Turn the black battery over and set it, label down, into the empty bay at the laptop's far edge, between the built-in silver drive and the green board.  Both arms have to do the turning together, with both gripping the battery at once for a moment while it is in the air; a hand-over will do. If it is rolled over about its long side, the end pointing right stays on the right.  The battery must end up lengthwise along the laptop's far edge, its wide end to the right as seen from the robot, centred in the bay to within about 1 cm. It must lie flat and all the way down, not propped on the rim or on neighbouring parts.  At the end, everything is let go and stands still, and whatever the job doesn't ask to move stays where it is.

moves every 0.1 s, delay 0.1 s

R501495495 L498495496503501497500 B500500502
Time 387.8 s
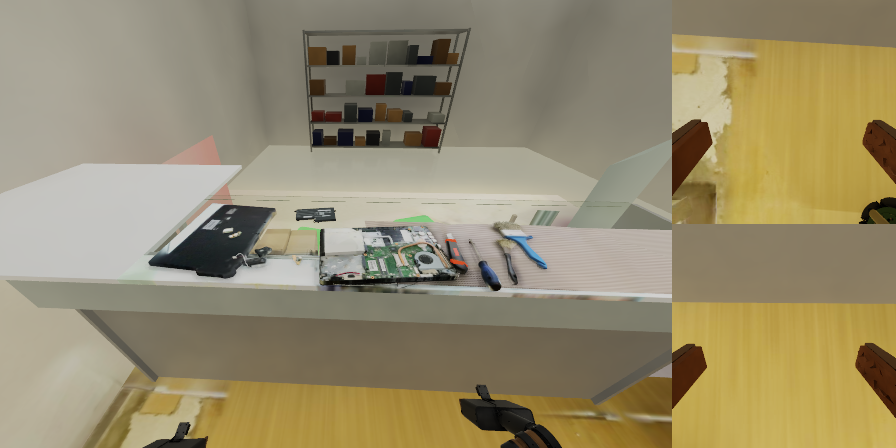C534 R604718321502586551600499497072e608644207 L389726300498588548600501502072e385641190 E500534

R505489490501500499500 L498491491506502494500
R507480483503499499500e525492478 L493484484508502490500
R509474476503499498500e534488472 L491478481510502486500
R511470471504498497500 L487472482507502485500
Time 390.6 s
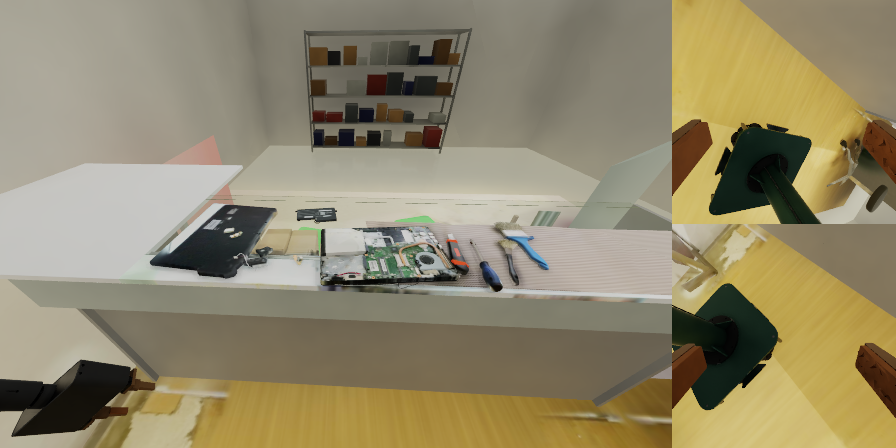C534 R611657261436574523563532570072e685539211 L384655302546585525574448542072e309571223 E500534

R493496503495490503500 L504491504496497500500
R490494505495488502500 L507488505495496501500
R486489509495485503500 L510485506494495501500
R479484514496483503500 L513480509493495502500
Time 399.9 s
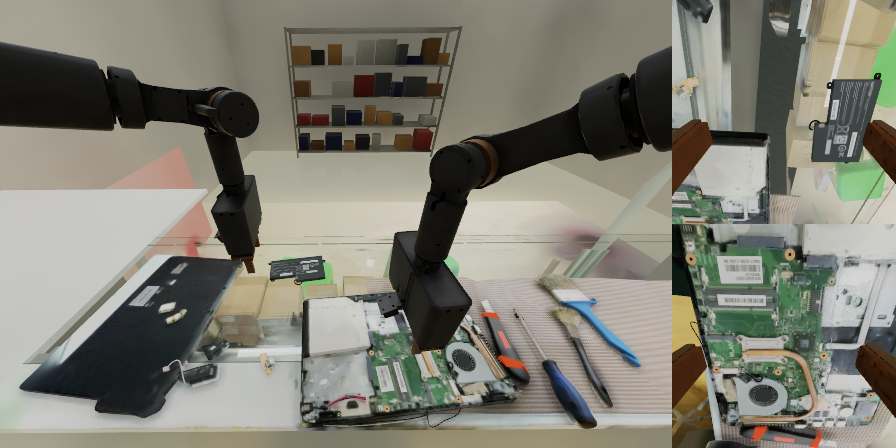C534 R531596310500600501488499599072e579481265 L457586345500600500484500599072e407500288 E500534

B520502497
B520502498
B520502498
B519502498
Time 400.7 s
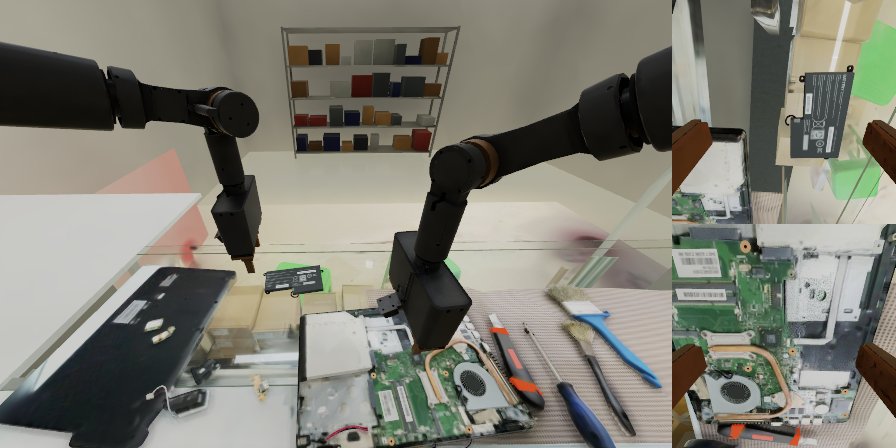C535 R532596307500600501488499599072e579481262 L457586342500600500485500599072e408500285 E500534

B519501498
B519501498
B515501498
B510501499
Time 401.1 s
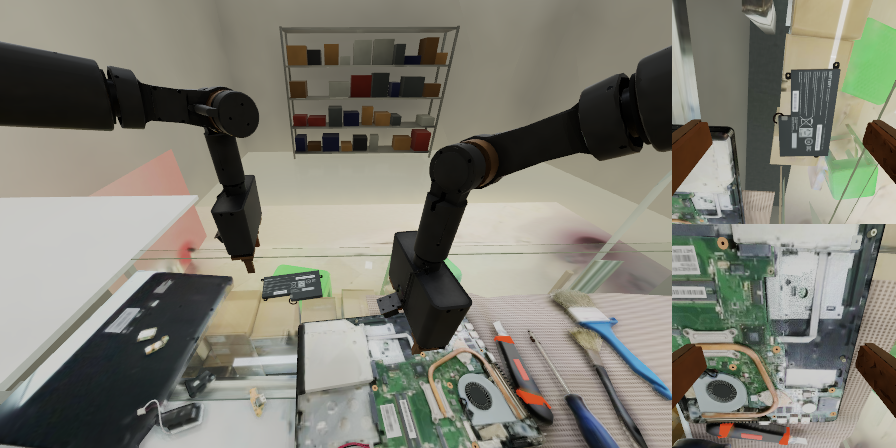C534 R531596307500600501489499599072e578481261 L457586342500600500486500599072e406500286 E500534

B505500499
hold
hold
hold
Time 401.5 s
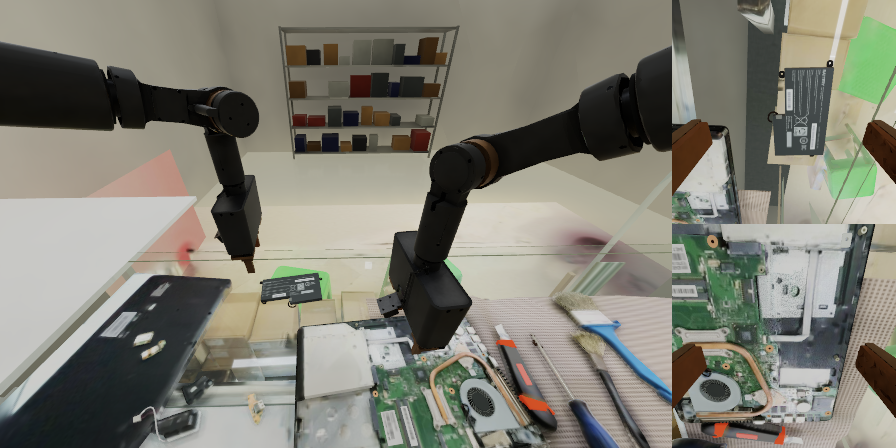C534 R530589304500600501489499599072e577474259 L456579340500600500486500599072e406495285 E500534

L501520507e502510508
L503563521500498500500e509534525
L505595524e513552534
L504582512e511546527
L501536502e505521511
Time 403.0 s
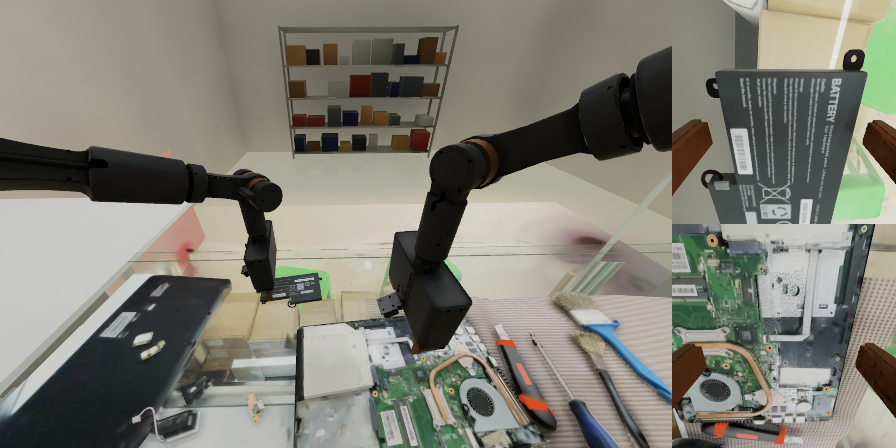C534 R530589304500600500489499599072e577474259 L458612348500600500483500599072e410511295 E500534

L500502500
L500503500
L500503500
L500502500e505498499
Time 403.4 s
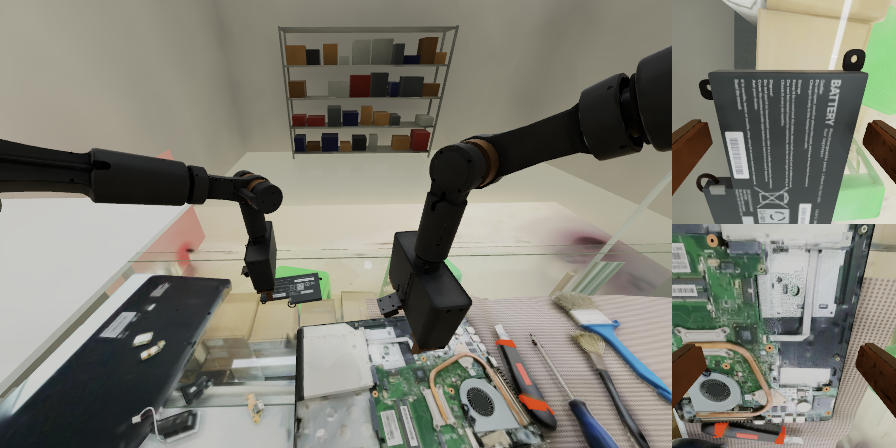C534 R530589304500600500489499599072e577474259 L458612348500600500483500599072e410512295 E500534

L500502500e505498499
L500502500
L500502500
L500503500
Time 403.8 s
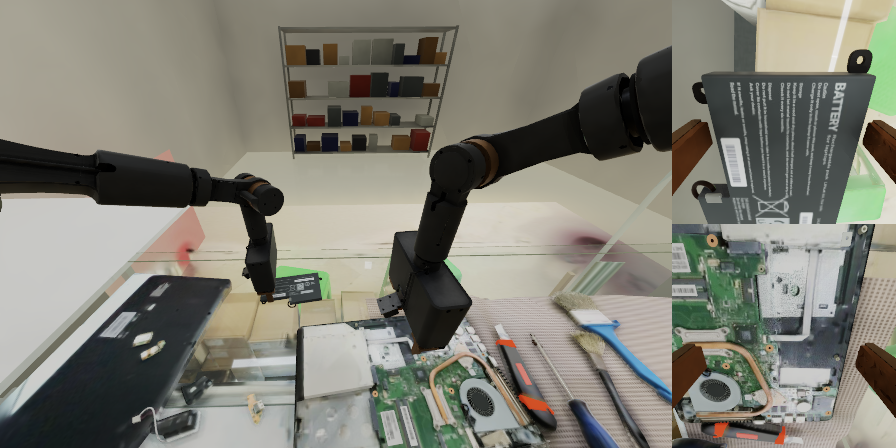C534 R530589304500600500489499599072e577474259 L457614348500600500483500599072e411512295 E500534

L500503500
hold
L500502500
L500503500
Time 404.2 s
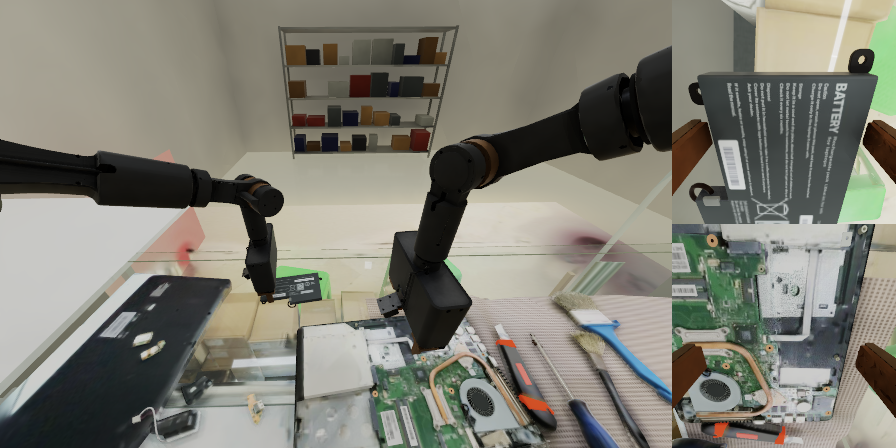C534 R530589304500600500489499599072e577474259 L458614348500600500483500599072e411512295 E500534

L500502500
L500502500
L500502500
hold
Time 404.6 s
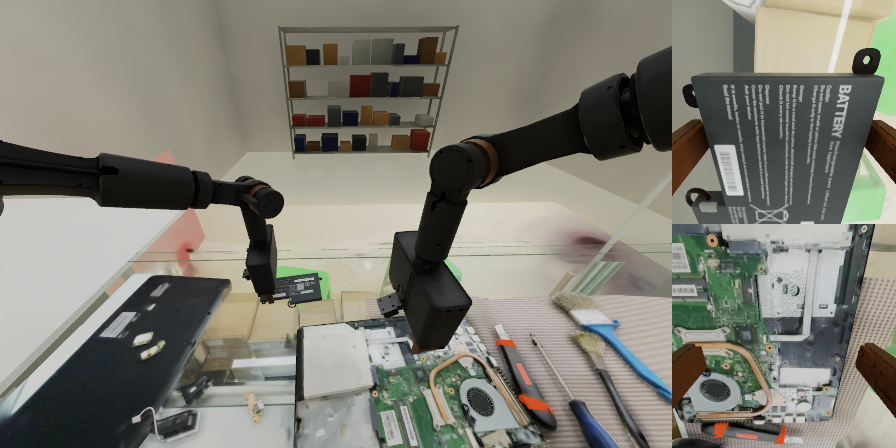C534 R530589304500600500489499599072e577474259 L458615348500600500483500599072e411512295 E500534

hold
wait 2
L500500500500499500480
L501500500500499500480
L500500500500500500485
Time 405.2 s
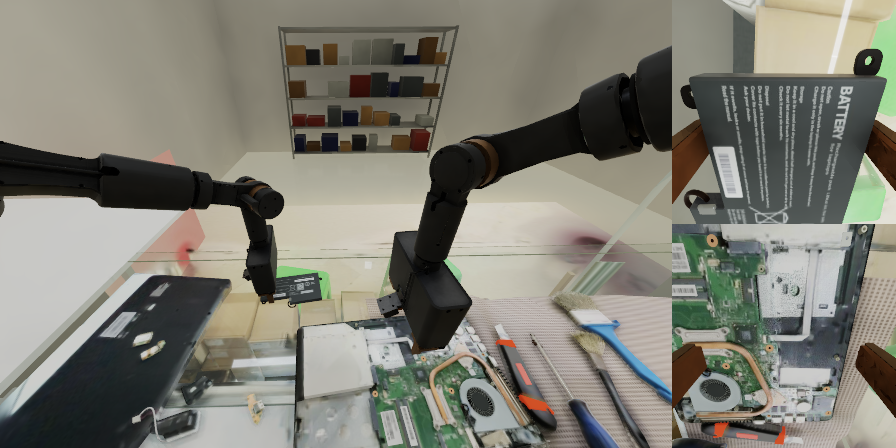C534 R530589304500600500489499599072e577474259 L458615348500600500483500599068e411512295 E500534

L500500500500500500485
L500500500500500500485
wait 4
R501493504497502501500 L501487500
R502486508494505503500 L501474500501501499490
R502484511491507506500 L508470499507505496490
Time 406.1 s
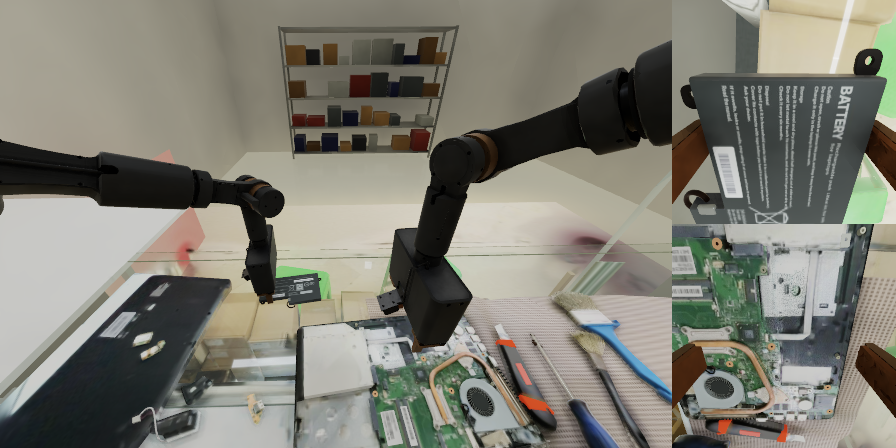C534 R530587305499600497491503600072e579475260 L457613348500600500483500599068e411510294 E500534

R502483512489509508500 L514470498512509493490
R502484511488510508500 L514472496512510492490
R502485510488509508500 L514474496513510492490
R502486510488509509500 L514475497513510492490
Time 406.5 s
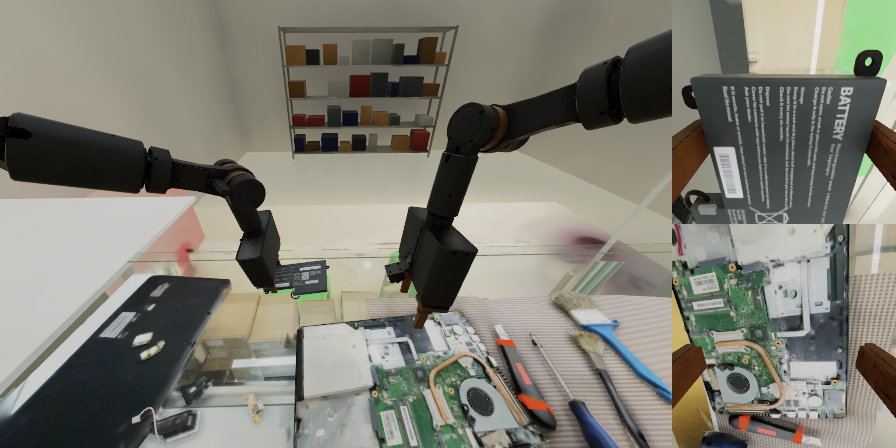C534 R531579309486597481503519598072e587478268 L463601346512598515495485599068e404499288 E500534

R501486510488510508500 L513476496512510493490
R501486510489510508500 L513477495512510493490e491477480
R501486509489510508500 L514476496513509492490e493477479
R501486509488510508500 L514477496513510492490
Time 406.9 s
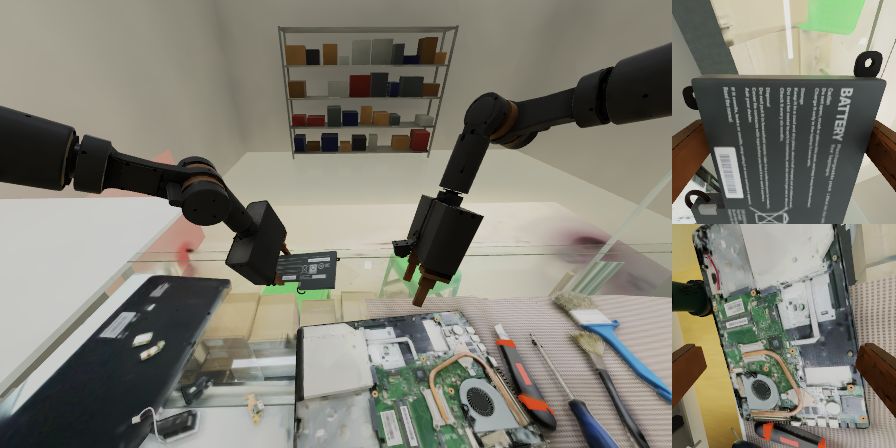C534 R532573313470590468513537592072e595484276 L470591345527591530508466594068e398489280 E500534

R501486510488509508500 L514476496513510493490
R500486509488509508500 L513477496512509493490
R499486509488510508500 L514477496512510492490
R500486509488510508500 L514477496513510492490
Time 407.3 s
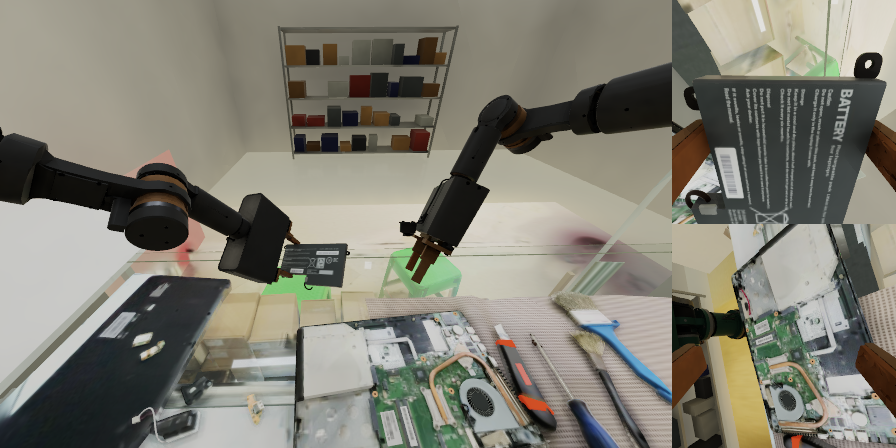C534 R532567317454578457520556581072e602491282 L477582343544580541516448584068e396482273 E500534

R500486508488509508500 L514477495513509493490e511483478
R499486509488509508500 L512477495513509493490
R499486509488509507500 L512478496513510493490
R499486509488509507500 L513479496512510493490
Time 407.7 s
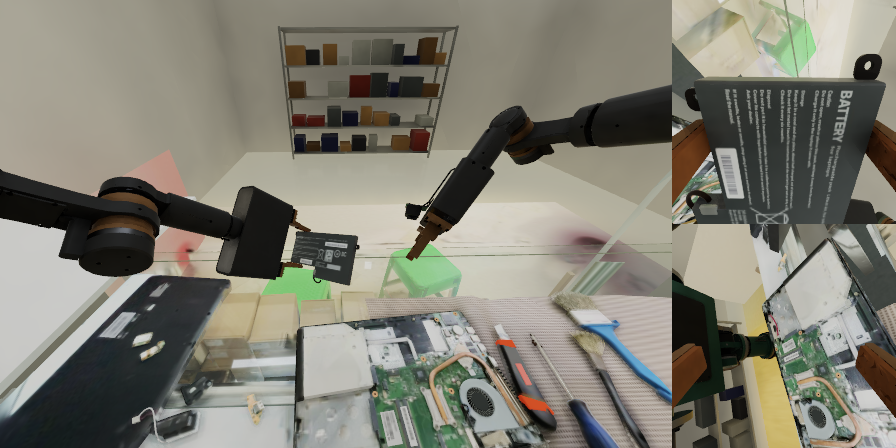C534 R531560320439563452522572566072e608497287 L483572341560564548520430569068e400476265 E500534

R498486508489510508500 L513478496512509493490
R498486508489510508500 L513478496512509493490
R498485508488509508500 L514478496512510492490
R497486508488509508500 L514479495512510492490
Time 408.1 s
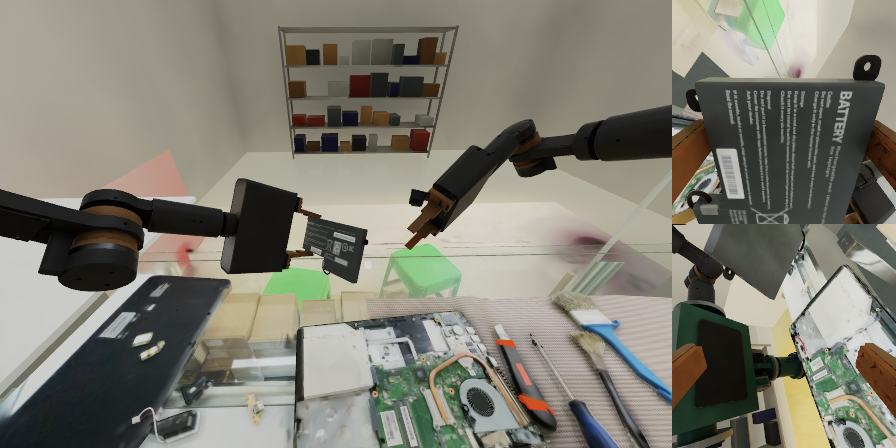C534 R530554324425546452521585548072e614501289 L490562339574547548520416550068e401474262 E500534

R497485508488510508500 L514478495512509492490
R498485507488509508500 L514479495512509493490
R498485507488509508500 L515479495512510493490
R497486508488509507500 L514479496512510492490
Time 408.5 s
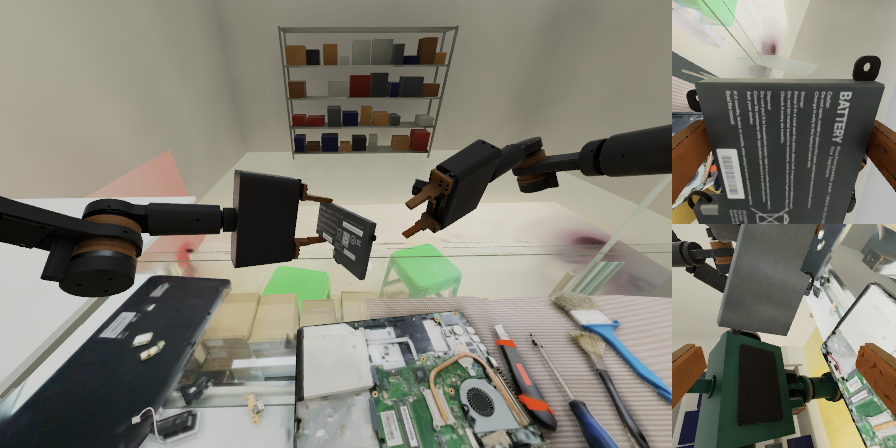C534 R529547327414527457515594529072e619505290 L496552337586529543516406530068e399476266 E500534

R497486508488509507500 L514479496512509492490
R496485507488509508500 L514479495512509492490
R497485507488509508500 L514478495512510492490
R498488505490507506500 L511484497509508494490
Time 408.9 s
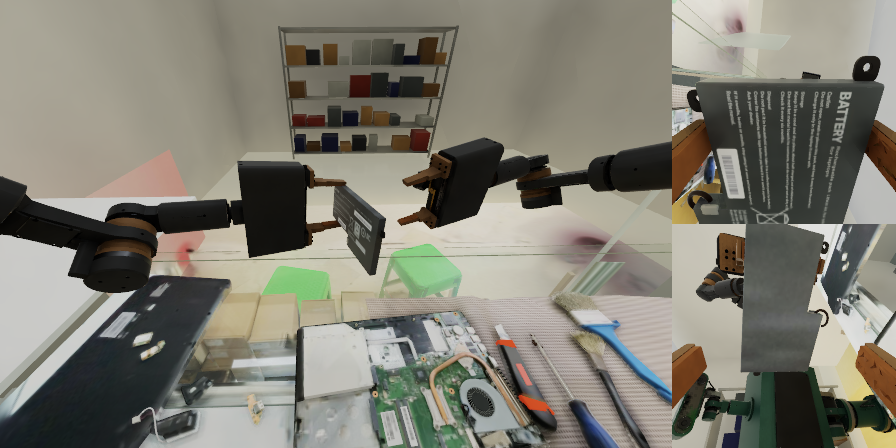C534 R527540331406509467506599509072e625506289 L503542334594510533507401509068e397481272 E500534

R498491504493505505500 L508488498507506495490
R499495502497503503500 L504494499503503497490
L501498500
hold
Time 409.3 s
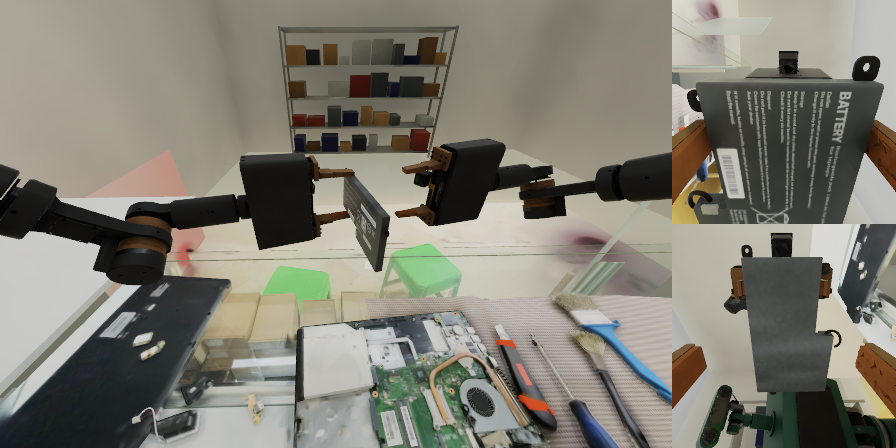C534 R526537333404501473501600500072e628507288 L506538333597501526501400500068e395485276 E500534

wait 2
R484499495e494497500
R455499486501502500500e484492501
R451501481e483491501
R476501487e491496500
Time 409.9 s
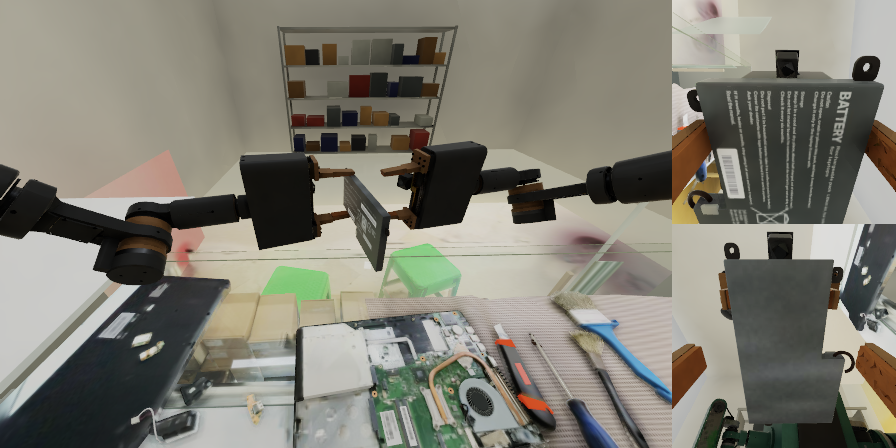C534 R515538330403500475500600501072e625506289 L506538333597501526501400501068e395485276 E500534

R495499497
hold
hold
hold
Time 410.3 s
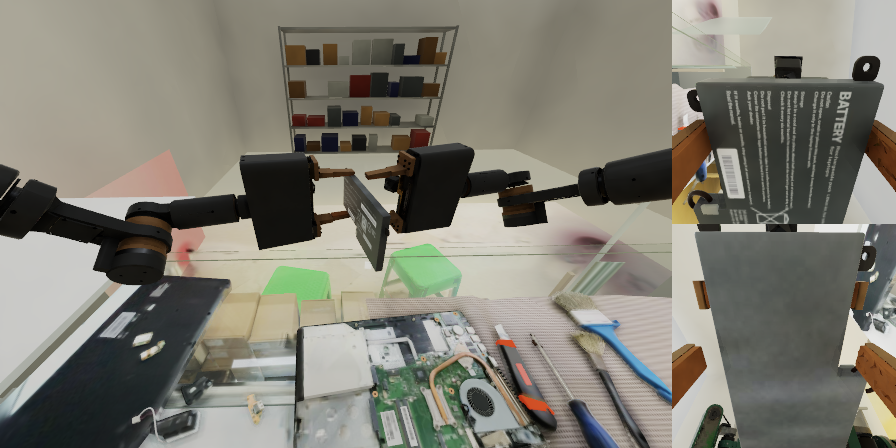C534 R511537328403500475500600501072e622505289 L506538333597501526501400501068e395485276 E500534

hold
R500500499
R499500499
R498500500
R498500499
R498500499
R498500499
R497500499
R497500499
R498499499
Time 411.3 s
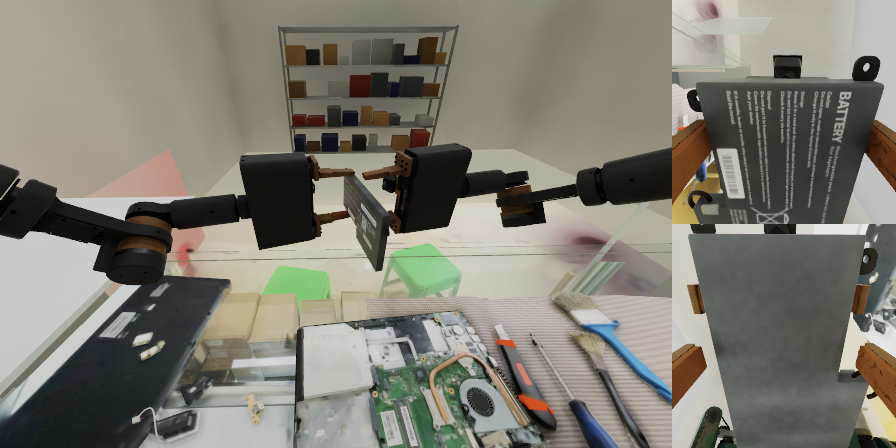C534 R510538328403501475500600501072e622505289 L506538333597501526501400501068e395485276 E500534

R498499499
R498500499
R498500499
R498500499
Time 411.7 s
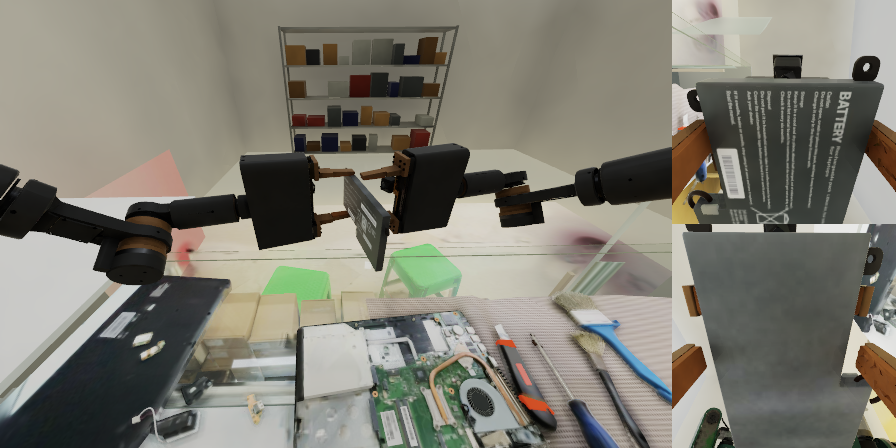C534 R509538328403501475500600501072e621505290 L506538333597501526501400501068e395485276 E500534

R497500499
R497500498
R498499498
R498499499
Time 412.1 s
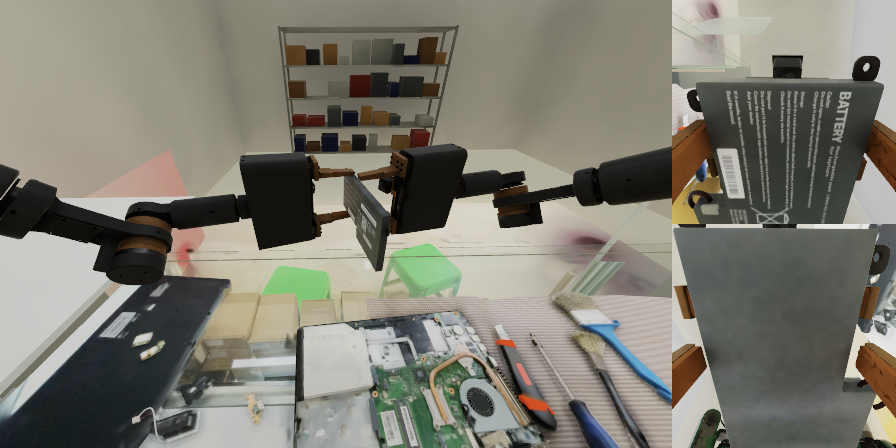C534 R508538327403501475500600501072e621505290 L506538333597501526501400501068e395485276 E500534

R498500499
R498500499
R498500499
hold
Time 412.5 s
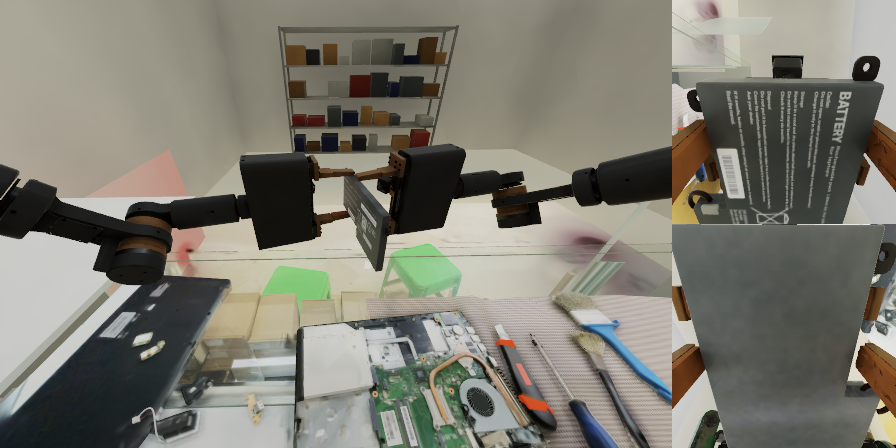C534 R507538327403501475500600501072e621505290 L506538333597501526501400501068e395485276 E500534

hold
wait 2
R499499500500501500480
R499499500500501500480
R500500499500500500485
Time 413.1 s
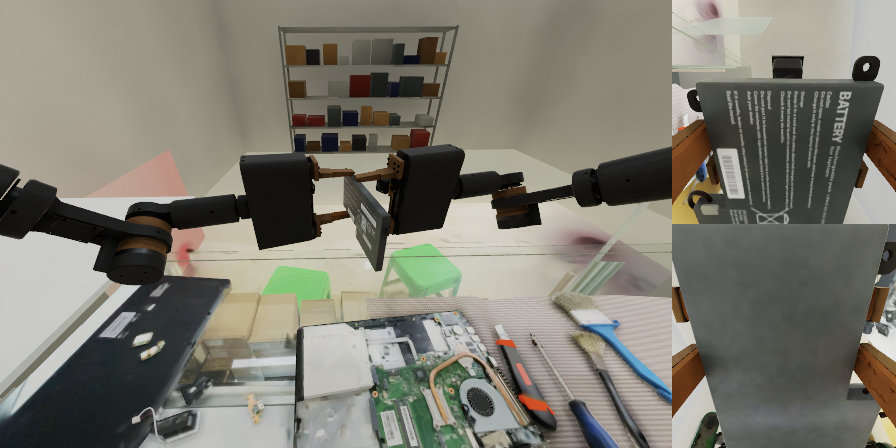C534 R507538327403500476500600500068e621505290 L506538333597501526501400501068e395485276 E500534

R500500500500500500485
R500499500500500500485
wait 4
L500500500500500500514
L500499500500500500505
hold
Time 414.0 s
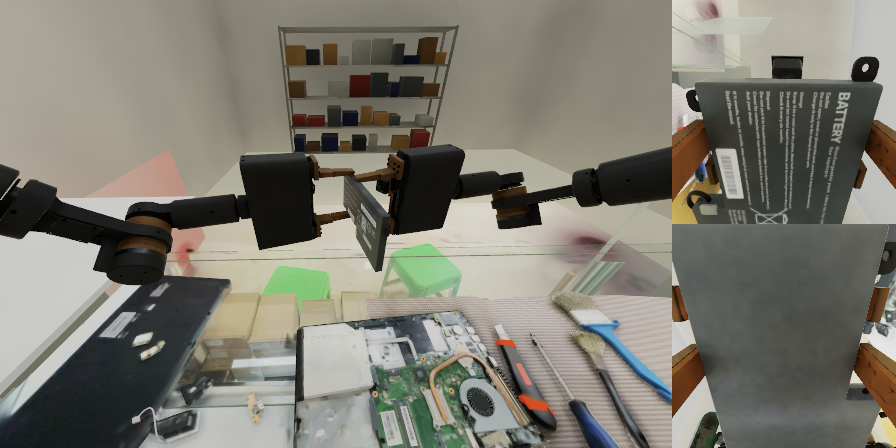C534 R507538327403501475500600501068e621505290 L506538333597501526501400501071e395485276 E500534

hold
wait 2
L494500498
L488500496
L486494497
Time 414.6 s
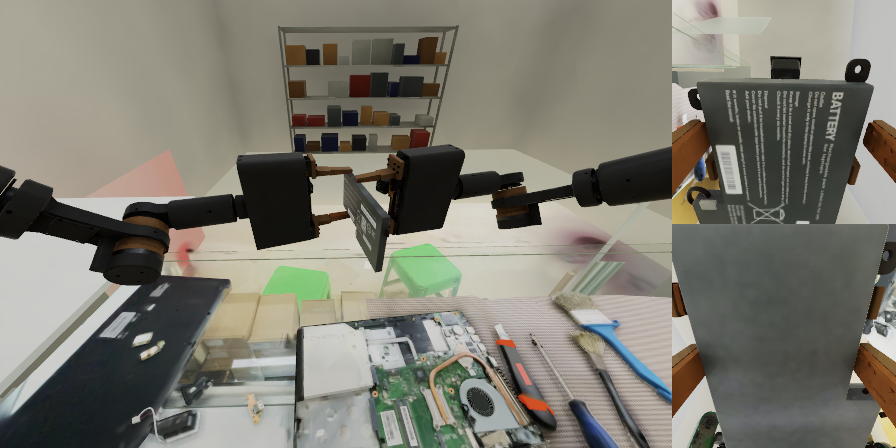C534 R507538327403501475500600501068e621505290 L505538333597501526501400501072e393484275 E500534

L485489496
L479482494
L474478493
L472476492
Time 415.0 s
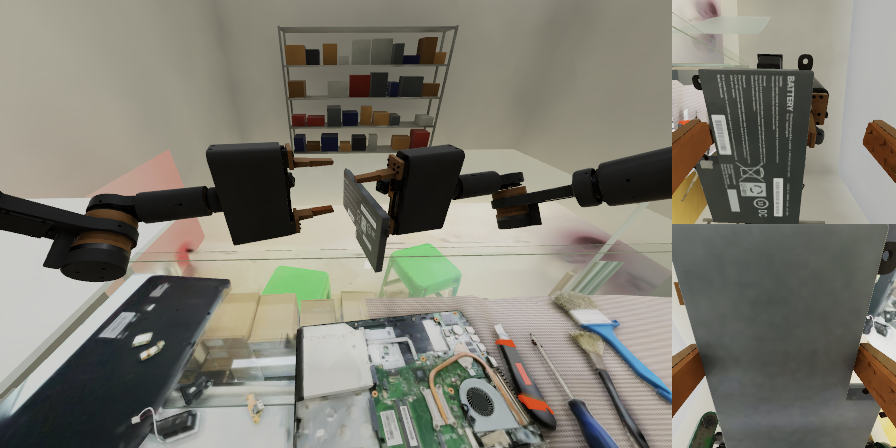C534 R507538327403501475500600501068e621505290 L497532331597501526501400501072e385482271 E500534

L471475492
L477480494
L482484496
L491492498
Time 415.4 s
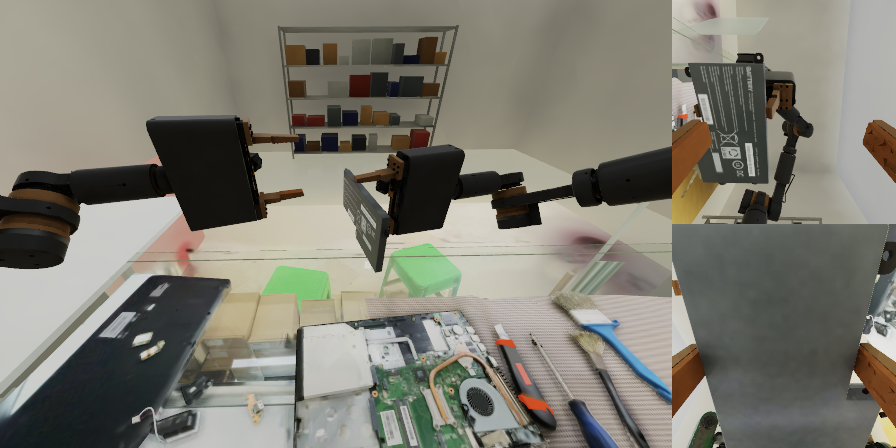C534 R507538327403501475500600501068e621505290 L486524328597501526500400501072e374479263 E500534

L498497500
hold
hold
R498504497502499499490e498499500
R491514486506496494490e492495499
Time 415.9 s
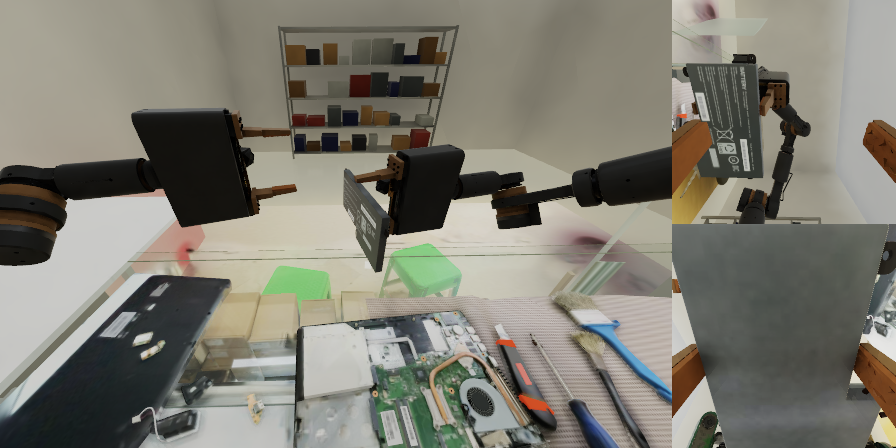C534 R507538327403501475501600502068e620504290 L484522328597500526500400501072e371479262 E500534

R485528473512492488490e484489497
R483541464519489485490e476484495
R485552459524485481490e469480492
R492561458527481478490e463478489
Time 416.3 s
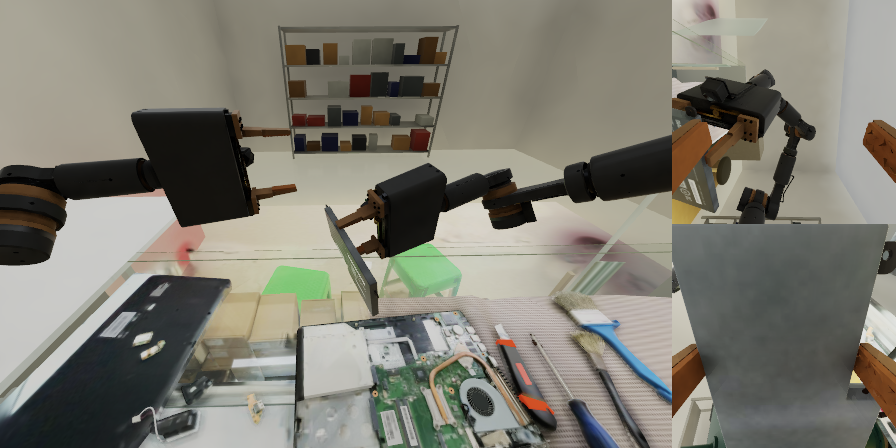C534 R501553315410527465519595525068e612499288 L484522328597500526500400501072e371479262 E500534

R503566463531478477490e460477486
R514568470533475476490e458477482
R525564482533474476490e457479479
R535556494532472476490e458480476
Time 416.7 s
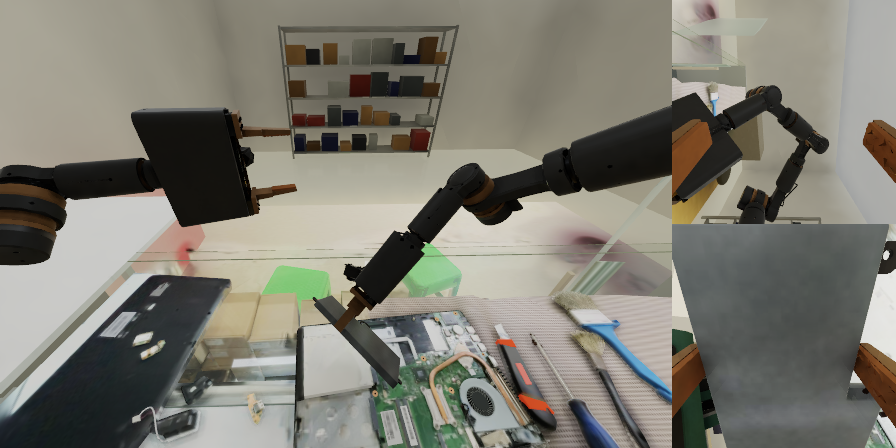C534 R504582301442573463530561573068e595490282 L484522328597500526500400501072e371479262 E500534

R538545504529472477490e459483475
R540535513527473478490e462486475
R536523517523476481490e468489477
R530514518518479484490e474492480
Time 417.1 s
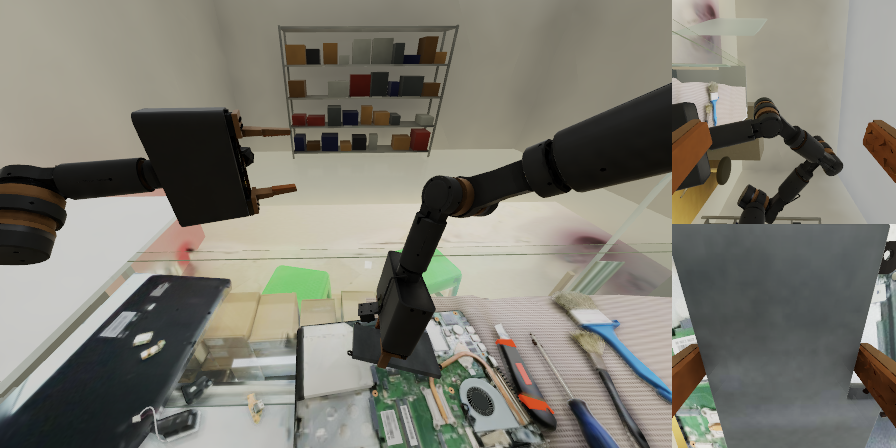C534 R521600303483597485507516598068e579483272 L484522328597500526500400501072e371479262 E500535

R523507515513485488490e481495485
R513503509507491493490e489497490
R505501503502497498490e495499496
hold
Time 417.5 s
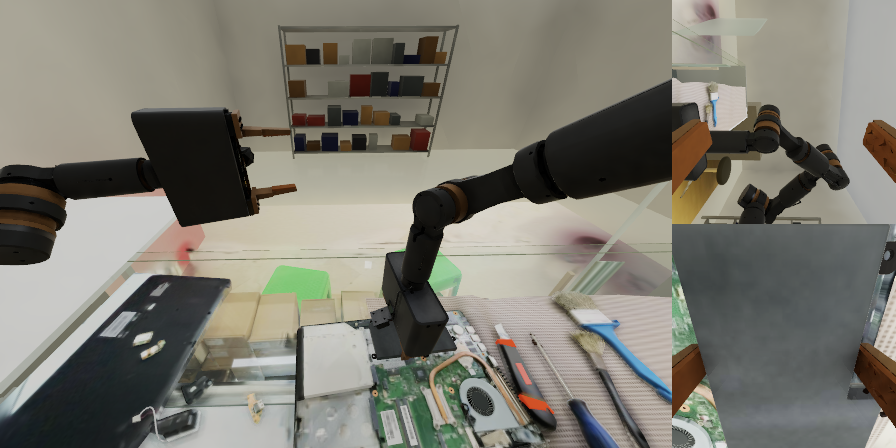C534 R529603308500600499489501599068e571481267 L484522328597500526500400501072e371479262 E500535

hold
hold
hold
R500503500e498502501
R500509501e497505505
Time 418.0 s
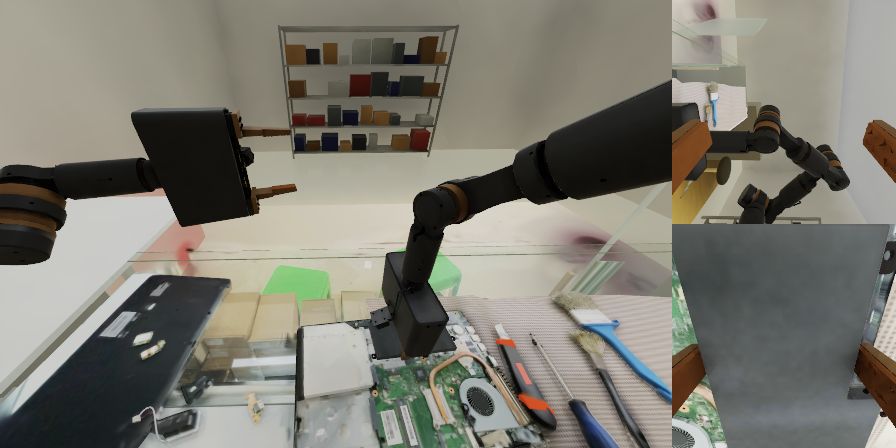C534 R529603308499600500489500599068e571481266 L484522328597500526500400501072e371479262 E500535

R501511501e498506506
R501506500e499503503
hold
hold
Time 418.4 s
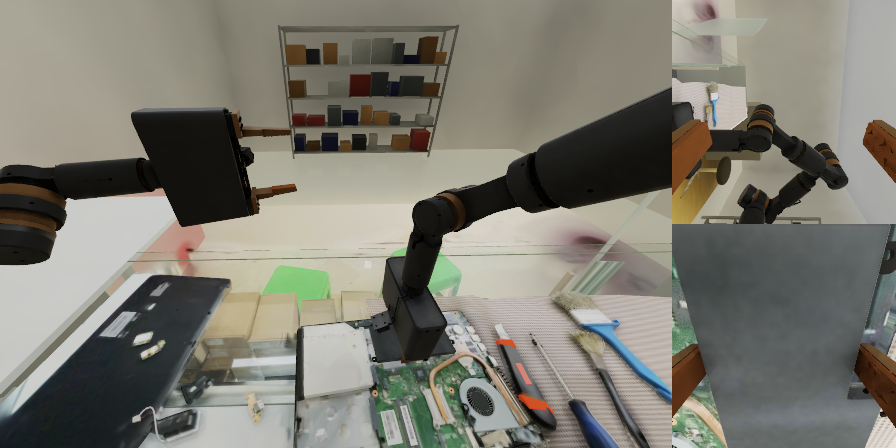C534 R530607308500600499489501599068e570483268 L484522328597500526500400501072e371479262 E500535

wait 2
R499501500
hold
R499502500500500499490
R499502501
R499502501
R499502500
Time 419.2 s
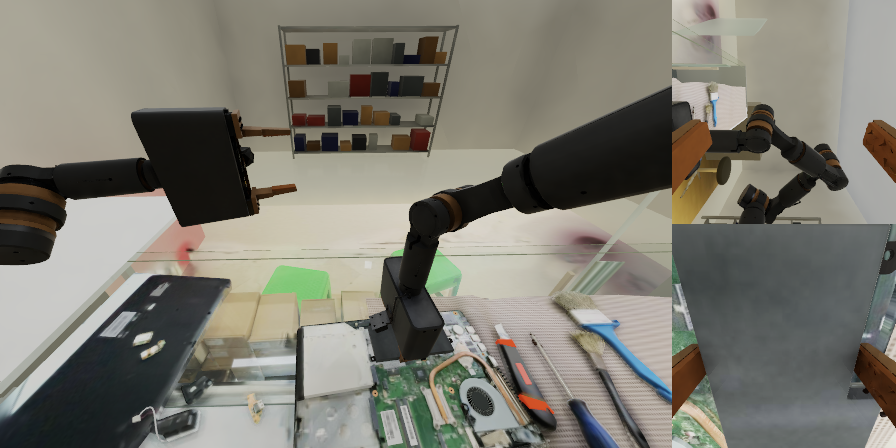C534 R529607309500600500489500599068e569483268 L484522328597500526500400501072e371479262 E500535

R500503500
R500503500
R500502500
R500502500
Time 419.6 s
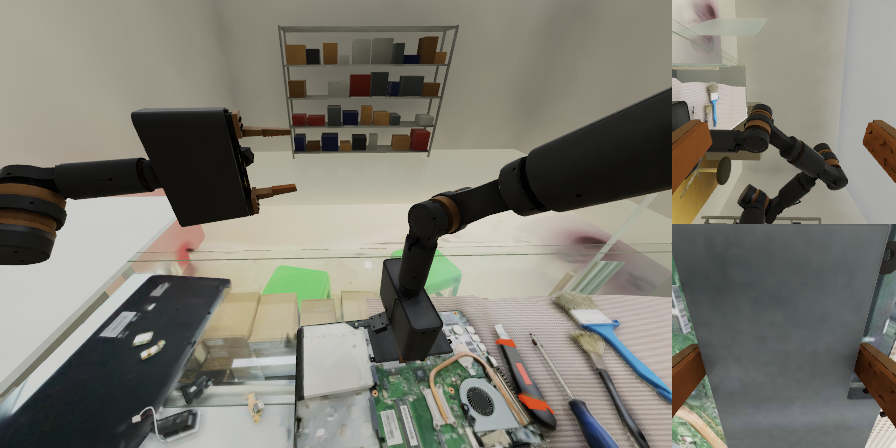C534 R529608309500600500489501599068e569484268 L484522328597500526500400501072e371479262 E500535

hold
R500502500
R500503500
R500503499
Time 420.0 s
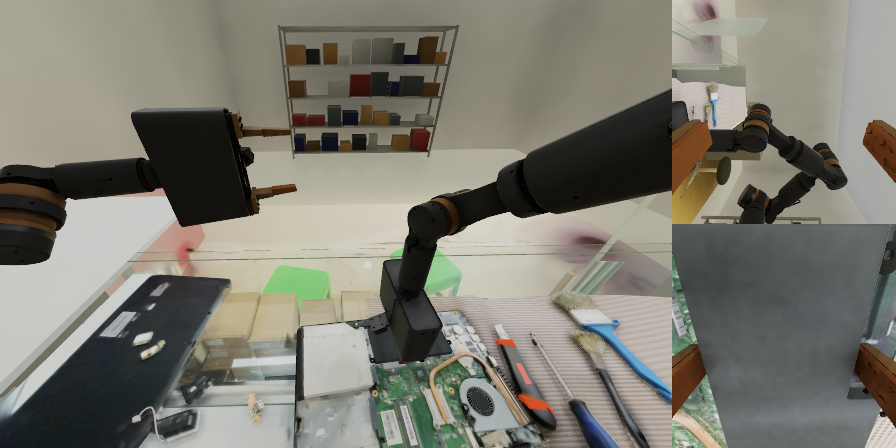C534 R529609309500600500489500599068e569484269 L484522328597500526500400501072e371479262 E500535

R500502500
hold
R500502500
R499502499
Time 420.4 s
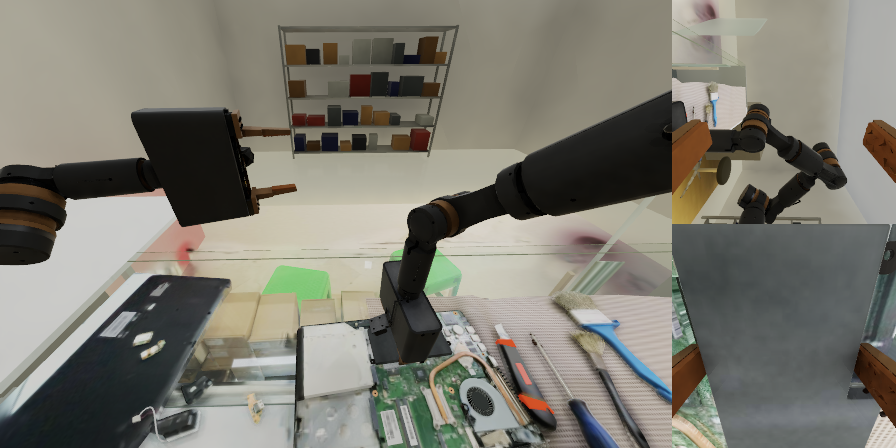C534 R529610309500600500489501599068e569484269 L484522328597500526500400501072e371479262 E500535

R499502499
R500503500
R500500500
R500500500
hold
R500500500
R500499500
hold
R500500500500500500514
R501499500500500500505
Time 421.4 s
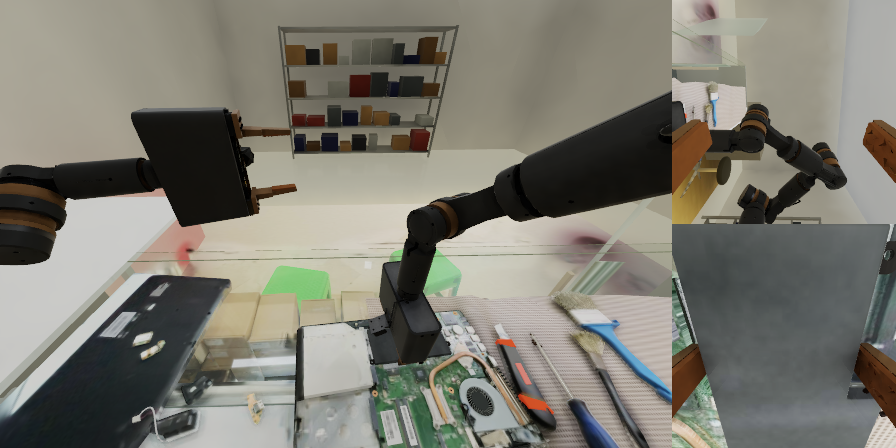C534 R529610309500600500488500599069e569485269 L484522328597500526500400501072e371479262 E500535

R500499499
R500500500
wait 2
R500492500
R500485500
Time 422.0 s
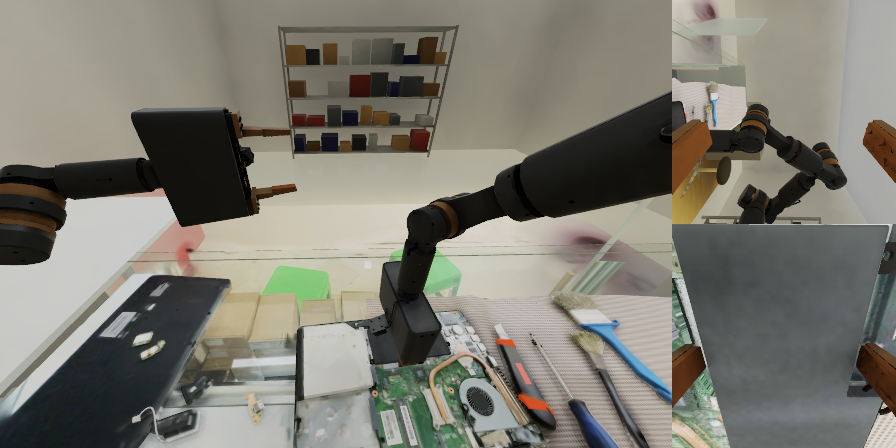C534 R529610309500600500489500599073e569484269 L484522328597500526500400501072e371479262 E500535

R500470500
R500458500
R500451502
R499449502
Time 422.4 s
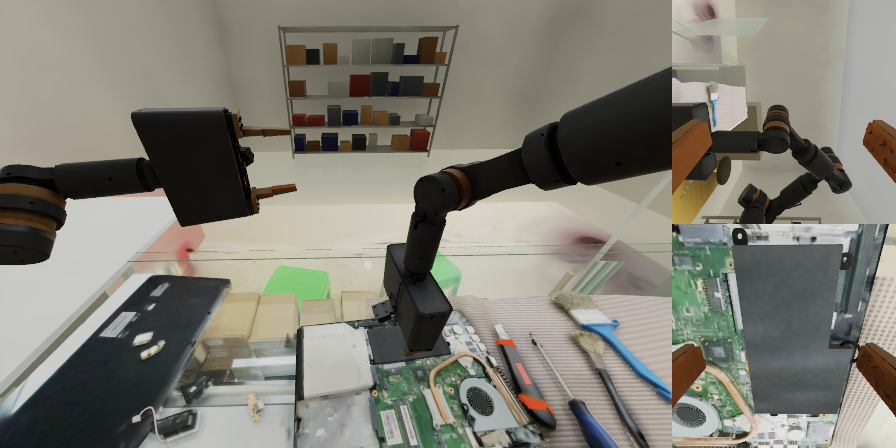C534 R530596308501600499489501599073e572479263 L484522328597500526500400501072e371479262 E500535

R499455502
R500462502
R500480502
R499496501
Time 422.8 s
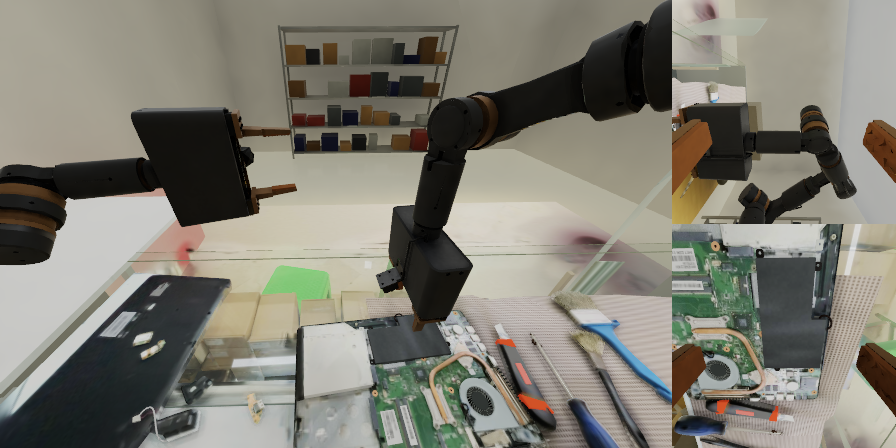C534 R529578309501600500489500599073e575473256 L484522328597500526500400501072e371479262 E500535

hold
hold
hold
hold
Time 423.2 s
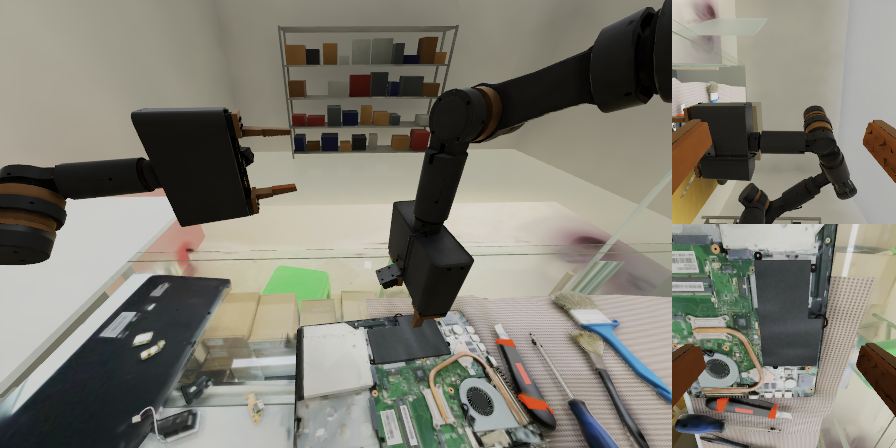C534 R529577309501600500489500599073e575473255 L484522328596500526500400501072e371479262 E500535

hold
hold
hold
hold
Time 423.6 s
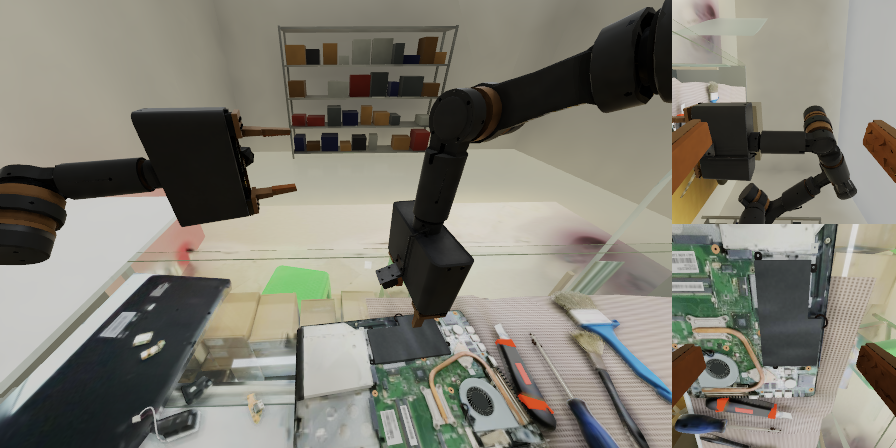C534 R529577309501600500489500599073e575473255 L484522328596500526500400501072e371479262 E500535

hold
hold
hold
hold
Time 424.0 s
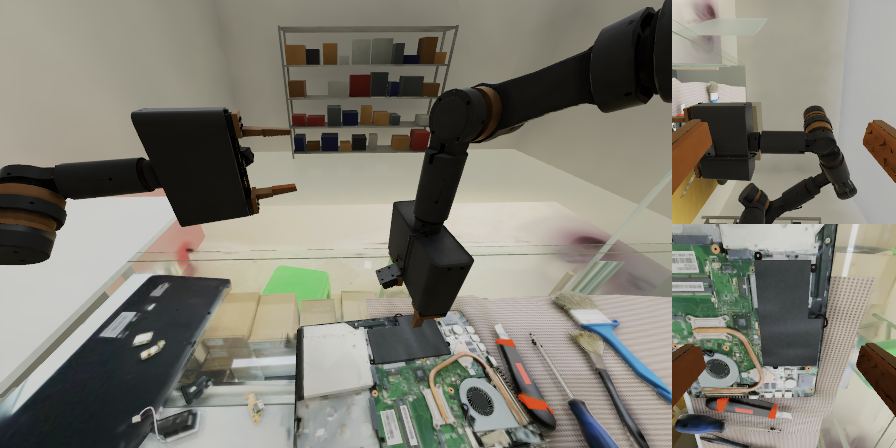C534 R529577309501600500489500599073e575473255 L484522328596500526500400501072e371479262 E500535

done
